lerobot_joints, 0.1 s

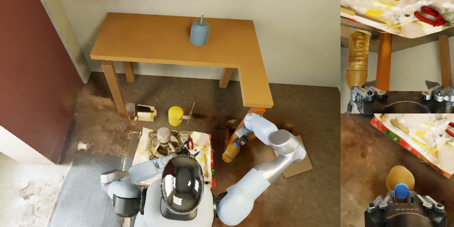R joints 64 48 -136 81 21 23 -43, 484 -413 266, -1 0 -100, 80 60 0, 30. L joints 34 -60 42 -88 143 5 8, 476 -126 185, 62 -74 -26, 77 64 0, 103. Camera -139 35 1568, 54 3 -84, 7 -100 1
{"right_j1.pos": 63.8, "right_j2.pos": 48.4, "right_j3.pos": -135.9, "right_j4.pos": 81.3, "right_j5.pos": 20.9, "right_j6.pos": 22.7, "right_j7.pos": -43.1, "right_grip.pos": 29, "left_j1.pos": 34.2, "left_j2.pos": -59.9, "left_j3.pos": 41.9, "left_j4.pos": -88.0, "left_j5.pos": 143.2, "left_j6.pos": 5.2, "left_j7.pos": 8.4, "left_grip.pos": 100}

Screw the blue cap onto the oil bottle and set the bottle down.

{"right_j1.pos": 60.8, "right_j2.pos": 47.3, "right_j3.pos": -134.0, "right_j4.pos": 80.2, "right_j5.pos": 19.1, "right_j6.pos": 21.9, "right_j7.pos": -42.4, "right_grip.pos": 0, "left_j1.pos": 34.2, "left_j2.pos": -59.9, "left_j3.pos": 41.9, "left_j4.pos": -88.0, "left_j5.pos": 143.2, "left_j6.pos": 5.2, "left_j7.pos": 8.4, "left_grip.pos": 100}
